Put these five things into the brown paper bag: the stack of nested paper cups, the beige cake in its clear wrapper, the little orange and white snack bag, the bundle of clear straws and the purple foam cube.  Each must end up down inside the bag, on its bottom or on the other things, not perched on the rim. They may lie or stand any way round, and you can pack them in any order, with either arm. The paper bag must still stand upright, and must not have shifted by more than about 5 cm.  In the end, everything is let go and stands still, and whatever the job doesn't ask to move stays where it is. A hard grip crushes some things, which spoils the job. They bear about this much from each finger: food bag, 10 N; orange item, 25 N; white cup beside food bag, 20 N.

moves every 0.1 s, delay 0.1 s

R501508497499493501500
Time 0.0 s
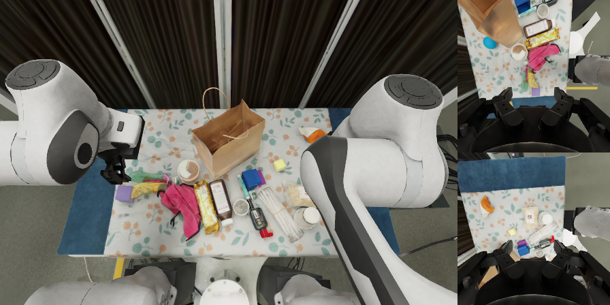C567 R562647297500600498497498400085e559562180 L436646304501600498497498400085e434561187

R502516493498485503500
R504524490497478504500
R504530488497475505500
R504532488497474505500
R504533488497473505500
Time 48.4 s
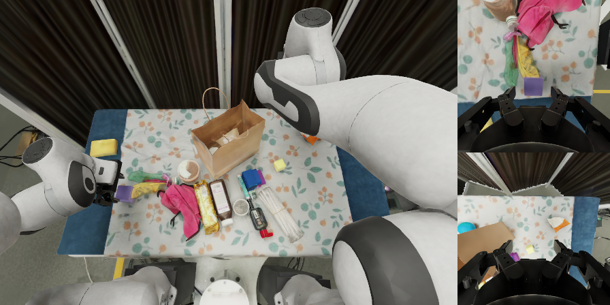C567 R550666360508600504600492496085e556559247 L405698300509600500497500400072e427553223

R526529507500528505500
R526529508500528505500
R527529509501528504500
R527530509501528504500
R527530509501528504500
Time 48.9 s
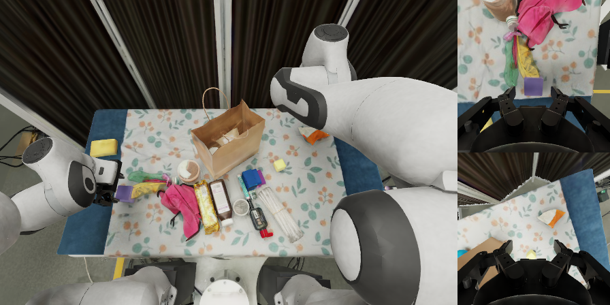C567 R563678361506600502591495458085e557562254 L405698300509600500497500400072e427553223

R527530509501528504500
R527530510501528504500
R528530510501528504500
R528530511501528504500
R527528512501527503500
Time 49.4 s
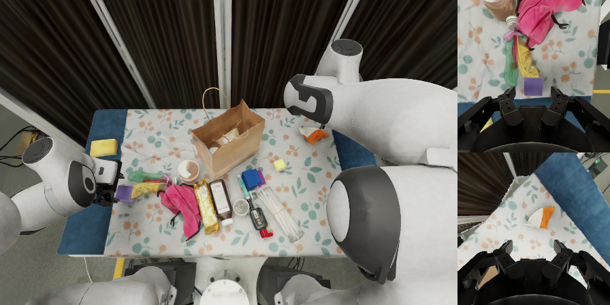C567 R574689361504600500573497432085e559565259 L405698300509600500497500400072e427553223

R523524513501524503500
R519520515501520503500
R511513515501514502500
R509510515501511502500
R507508515501510502500
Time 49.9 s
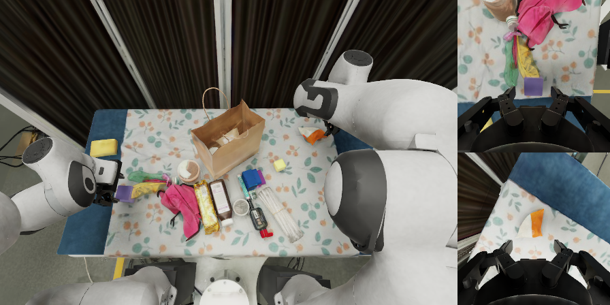C567 R583698361502600498552497414085e560569265 L405698300509600500497500400072e427553223

R507508514502509502500
R507507514502508502500
R507507513502508502500
R507507513501508502500
R507507513501507502500
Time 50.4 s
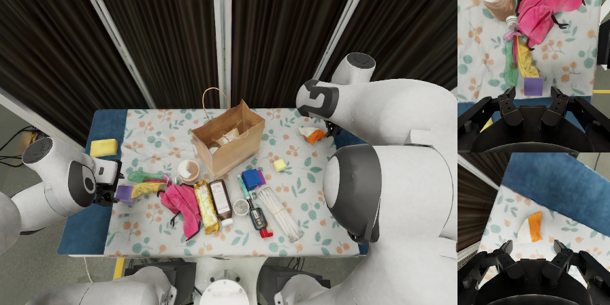C567 R585700361502600498544498410085e561571267 L405698300509600500497500400072e427553223

R506506513501506502500
R504504513501504502500
R502502513502503502500
R500501513
R499500512
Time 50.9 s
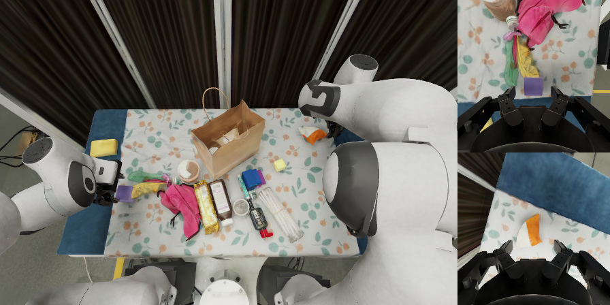C567 R587702361501600498539498408085e561572269 L405698300509600500497500400072e427553223

R499500512
R499500512
R499500510
R500501507
R500501503
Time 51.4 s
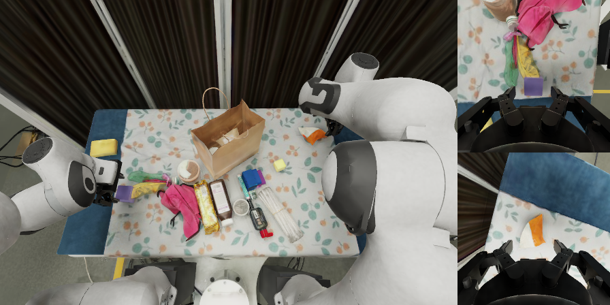C567 R587702364500600500537500407085e561573270 L405698300509600500497500400072e427553223

hold
hold
hold
hold
hold
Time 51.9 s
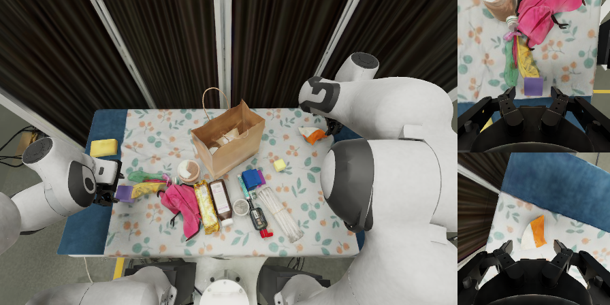C567 R587702365499600500538500407085e561573270 L405698300509600500497500400072e427553223

R499499499
hold
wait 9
L499502499500501501492
L497504499500502502492
L495506499500502503495
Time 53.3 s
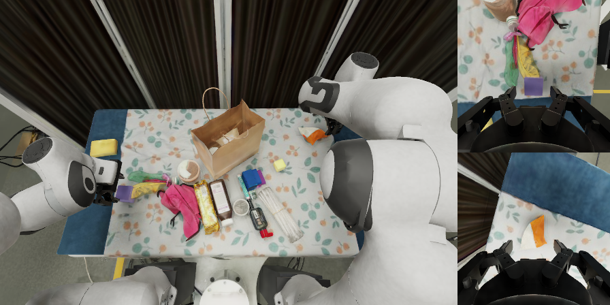C567 R587702365500600500538500407085e561573270 L405698300509600500497500400067e427553223

L493508499500503504500
L493512499499503504500
L493516498499503504500
L494523498499503504500
L495529497499503503500
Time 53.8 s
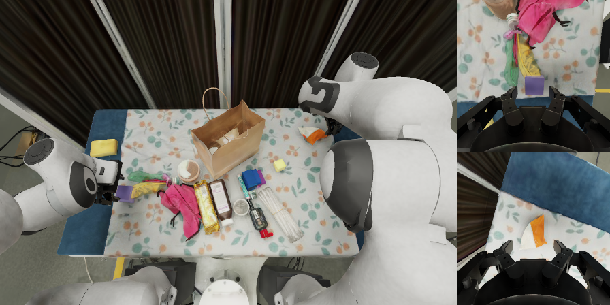C567 R587702365500600500538500407085e561573270 L405700301507600501497501400064e427553226

L496533497498503502500
L497534498498502502500
L497532499498502502500
L496530500
L496522501
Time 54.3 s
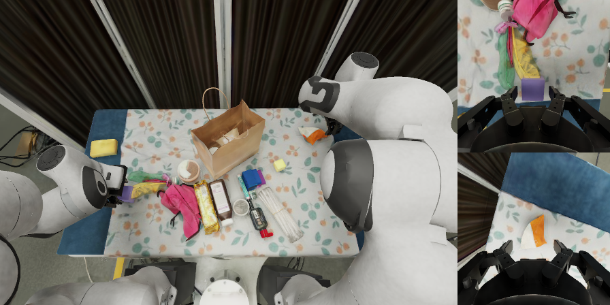C567 R587702365499600500538500407085e561573270 L405709299506600500497500400064e427555236

L495515502
L495509504
L496506505
L496505505500502501481
L497505504500502501481
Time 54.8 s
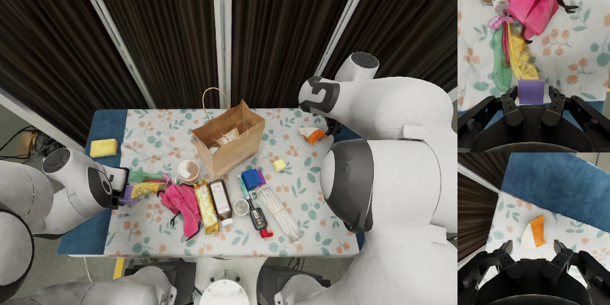C567 R587702364499600500538500407085e561573270 L404712299506600500496500400061e427556241

L497505503500502501485
L498505502500501501494
L498504500
L499504500
L499504500
